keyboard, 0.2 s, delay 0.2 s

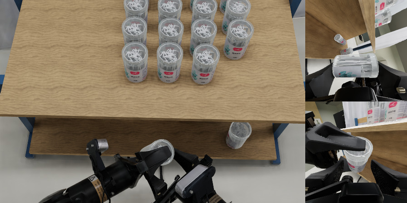R 14 777 254, -68 15 71, 73 16 67, 67. L 5 764 262, 81 22 54, 37 -91 -17, 82. Camera 989, 0 89 46, 100 0 0

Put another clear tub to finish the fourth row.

R> a1 w1 L> x40
